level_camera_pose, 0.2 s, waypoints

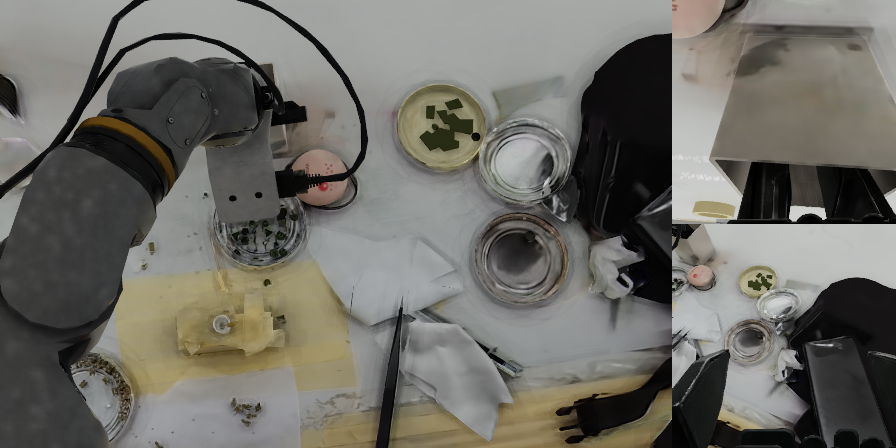R 279 523 107, -43 57 70, 86 3 50, 82. L -76 675 292, 3 92 38, -99 8 -10, 13. Camera 711, 0 96 27, 100 0 0
R570631277457557570586503550082 L481669323503592538401508490013

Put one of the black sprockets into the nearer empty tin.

L481669323503592538401508489019
